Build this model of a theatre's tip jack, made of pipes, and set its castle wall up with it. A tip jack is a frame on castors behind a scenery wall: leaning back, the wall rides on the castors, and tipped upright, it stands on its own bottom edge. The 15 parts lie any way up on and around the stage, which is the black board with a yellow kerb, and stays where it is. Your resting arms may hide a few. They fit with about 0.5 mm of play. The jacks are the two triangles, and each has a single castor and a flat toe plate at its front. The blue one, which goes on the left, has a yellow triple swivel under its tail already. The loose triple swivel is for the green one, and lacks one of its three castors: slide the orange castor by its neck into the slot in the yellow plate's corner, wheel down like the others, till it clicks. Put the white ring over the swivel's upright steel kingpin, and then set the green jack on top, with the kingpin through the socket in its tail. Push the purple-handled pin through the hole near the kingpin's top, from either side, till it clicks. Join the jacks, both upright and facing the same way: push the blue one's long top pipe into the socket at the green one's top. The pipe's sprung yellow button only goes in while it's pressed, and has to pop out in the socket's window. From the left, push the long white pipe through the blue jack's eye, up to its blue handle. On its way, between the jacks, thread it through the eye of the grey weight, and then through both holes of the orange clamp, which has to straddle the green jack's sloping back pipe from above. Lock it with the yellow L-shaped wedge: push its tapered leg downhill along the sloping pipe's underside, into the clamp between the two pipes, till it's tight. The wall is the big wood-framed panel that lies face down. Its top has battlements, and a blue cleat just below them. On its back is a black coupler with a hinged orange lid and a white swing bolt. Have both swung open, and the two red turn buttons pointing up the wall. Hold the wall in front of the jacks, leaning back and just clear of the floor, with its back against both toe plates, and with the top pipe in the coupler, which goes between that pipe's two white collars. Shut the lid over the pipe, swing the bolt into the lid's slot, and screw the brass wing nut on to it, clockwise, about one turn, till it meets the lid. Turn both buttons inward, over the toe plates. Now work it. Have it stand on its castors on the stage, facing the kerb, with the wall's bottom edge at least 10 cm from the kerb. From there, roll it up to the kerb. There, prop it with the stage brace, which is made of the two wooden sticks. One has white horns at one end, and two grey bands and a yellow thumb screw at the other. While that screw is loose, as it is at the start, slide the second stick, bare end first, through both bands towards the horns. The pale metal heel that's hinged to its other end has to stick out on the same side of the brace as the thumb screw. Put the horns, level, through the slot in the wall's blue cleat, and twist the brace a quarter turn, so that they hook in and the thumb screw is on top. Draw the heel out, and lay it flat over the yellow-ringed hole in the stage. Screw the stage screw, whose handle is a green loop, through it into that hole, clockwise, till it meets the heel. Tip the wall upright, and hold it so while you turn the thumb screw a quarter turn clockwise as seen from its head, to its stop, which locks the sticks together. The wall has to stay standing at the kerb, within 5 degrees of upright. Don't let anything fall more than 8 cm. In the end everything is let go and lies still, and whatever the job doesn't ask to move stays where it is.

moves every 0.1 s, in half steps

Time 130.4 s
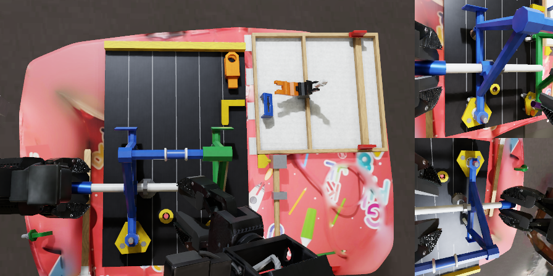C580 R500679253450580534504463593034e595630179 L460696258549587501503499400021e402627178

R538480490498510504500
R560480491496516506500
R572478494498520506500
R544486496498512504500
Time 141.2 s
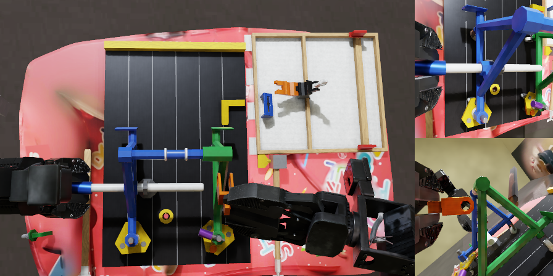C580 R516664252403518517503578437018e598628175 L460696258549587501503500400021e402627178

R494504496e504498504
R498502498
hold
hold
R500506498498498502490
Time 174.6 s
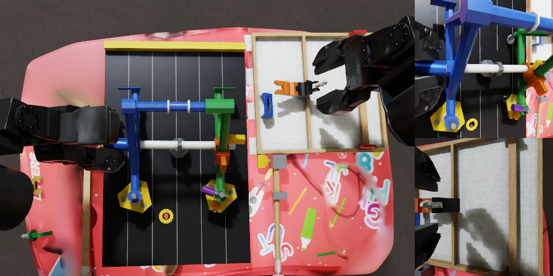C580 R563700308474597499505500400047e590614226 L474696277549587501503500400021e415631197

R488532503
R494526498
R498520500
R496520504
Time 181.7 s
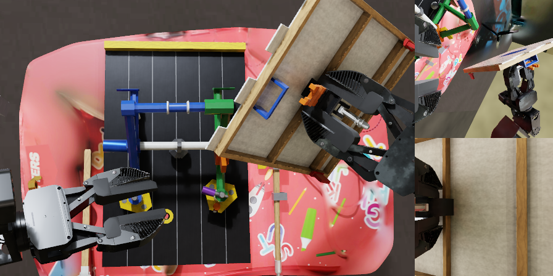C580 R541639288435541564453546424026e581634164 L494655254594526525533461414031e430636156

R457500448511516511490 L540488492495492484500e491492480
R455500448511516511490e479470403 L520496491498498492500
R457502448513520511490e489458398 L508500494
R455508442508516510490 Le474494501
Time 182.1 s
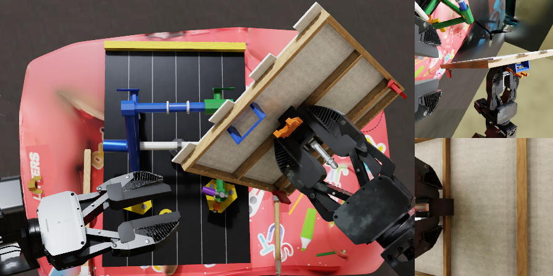C580 R533639279443530577440548436026e575629145 L498654253594521526533458415031e428635154

R470506465502508506490 Le466492502
R477502473502506506490e520472467 L500504498
R479500477506510504490e532468466
R472508469504506504490
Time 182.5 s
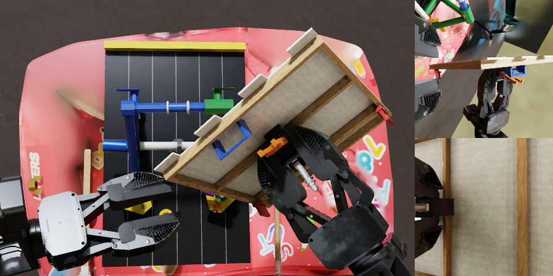C580 R529640274448525581434548443026e576623136 L498655253594521526533458415031e424634154

R477502475504506504490 Le478494503
R485504483502506504490e529478487 Le474492503
R485502485502504504490e546480496
R485502485502502500490
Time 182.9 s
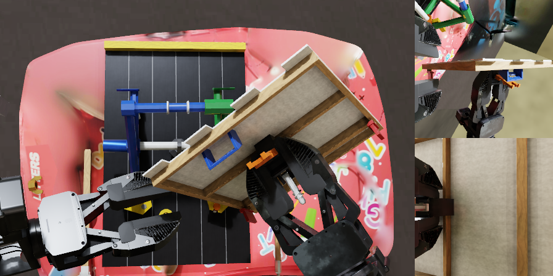C580 R526641271451522584431548447026e580619133 L498655253594521526533458415031e421633155

R485502485502504502490
R487498487502504504490e526486497
R489500489e536486502 Le484496501
R494502492 Le484494501
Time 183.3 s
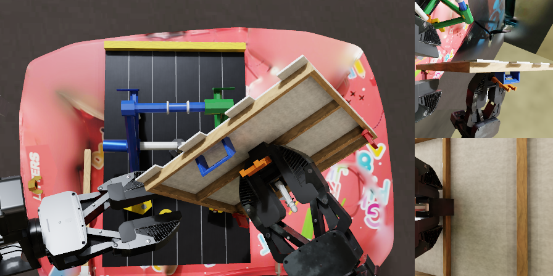C580 R525641269452521585429548449026e583617132 L498654253594521526533458415031e420633155

R496498496
hold
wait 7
L514502503
L526506509
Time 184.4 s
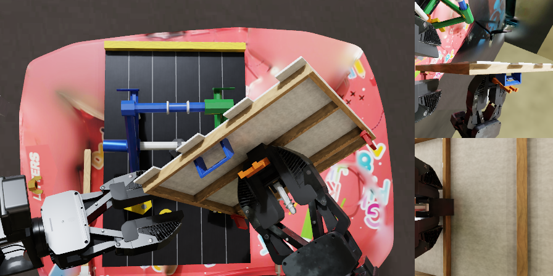C580 R524641268452521585429548449026e583617132 L500655254594521526533458415031e420633156

L520504507
L518502505
L520504507498500502500
L520504507e495502514
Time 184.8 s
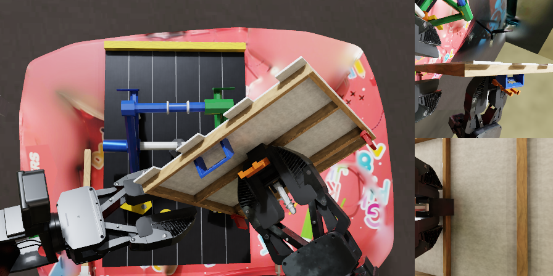C580 R524641268452521585429548449026e583617132 L504656255594522526533458416031e421634158

L514502505e491500510
L512504501
L514502503
L514502505
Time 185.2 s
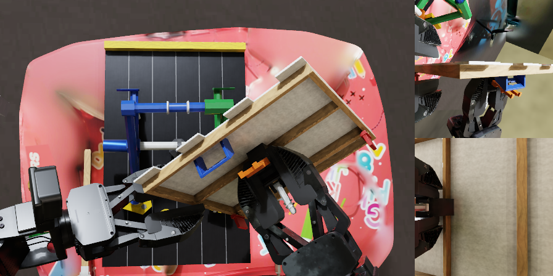C580 R524641268452521585429548449026e583617132 L506656256594522526533458416031e421634160

L514502503
L510502501500500500468
L504500502500500500468e494498502
L502500502500498500478e492498502
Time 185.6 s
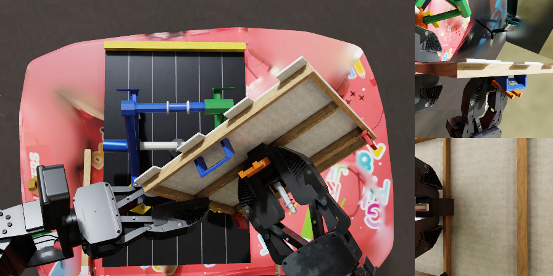C580 R524641268452521585429548449026e583617132 L508657256594522526533458416014e421634161

L500500500500500500486
L500500500500500500486
L500500500500500500486
L500500500
L500500500
hold
L498500500
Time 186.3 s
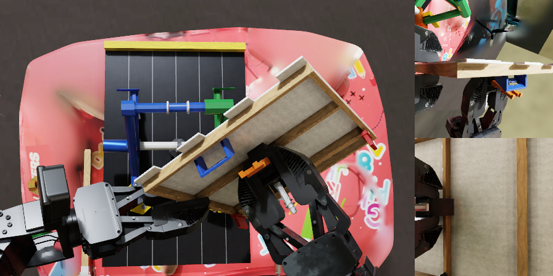C580 R524641268452521585429548449026e583617132 L508657256594522526533458416014e420634161

R500500500500502500514
R500500500500502500513 L500500500
R500500500500502500510
R504502502
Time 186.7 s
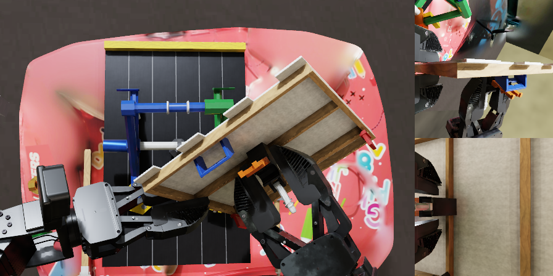C580 R524640268452520586429548449037e583616132 L508657256594522526533458416014e420634161

R504504502
R504504502
R504504502
R519498477
R534492450
R532496456
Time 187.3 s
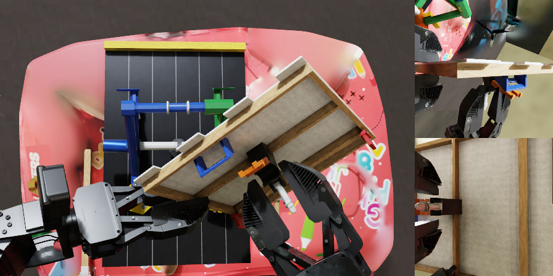C580 R527639262452520586428548449037e585610127 L508657256594522526533458416014e420634161

R532496456
R535490446e524428461
R530496454e518438469
R522500469503498490500 L487476515506500502490
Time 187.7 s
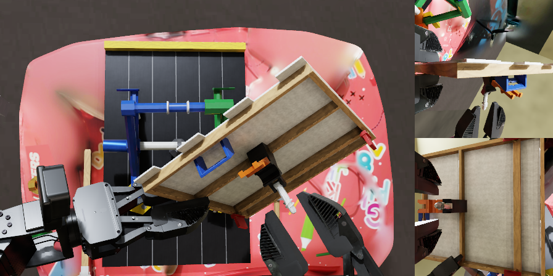C580 R532636253452520586429549449037e588599120 L507656256594522526533458415014e420634162

R521496475509496482500 L475452529512500503490e475496525
R521500475511496477500 L468440542516502503490e470496536
R515502483507498486500 L479464527510502503490
R510504494514494469500 L479464527508500504490
